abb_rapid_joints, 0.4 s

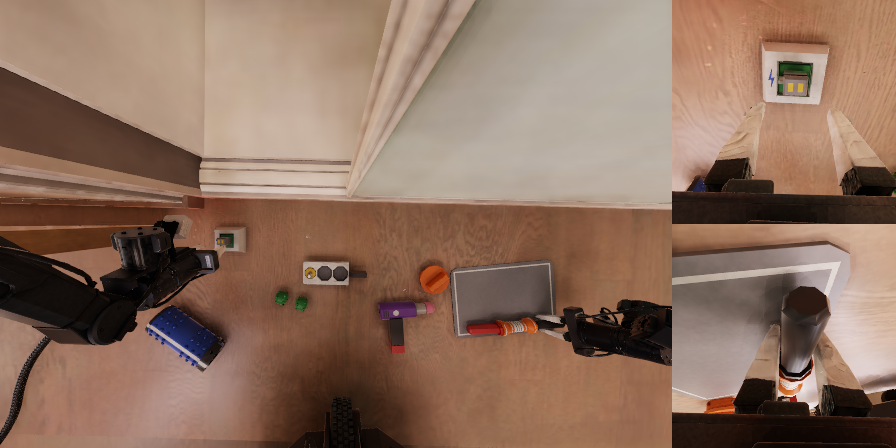R joints -47 152 -82 -2 49 39, 41 -596 25, -21 32 -92, -98 -9 20, 24. L joints 0 105 -34 -58 0 -4, 281 322 104, 23 -1 -97, -1 -100 0, 49. Camera 357 7 605, -3 0 -100, -1 -100 0
T_ROB_R: MoveAbsJ [-46.7,151.8,-82.3,-2.3,49.0,39.5], vmax, fine, tool0;
T_ROB_R: g_MoveTo 24.4;
T_ROB_L: MoveAbsJ [0.3,105.0,-33.9,-57.8,0.3,-4.0], vmax, fine, tool0;
T_ROB_L: g_MoveTo 48.8;

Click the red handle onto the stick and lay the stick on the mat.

T_ROB_R: MoveAbsJ [-46.3,152.4,-82.9,-2.1,48.8,39.6], vmax, fine, tool0;
T_ROB_R: g_MoveTo 49.1;
T_ROB_L: g_MoveTo 50.4;
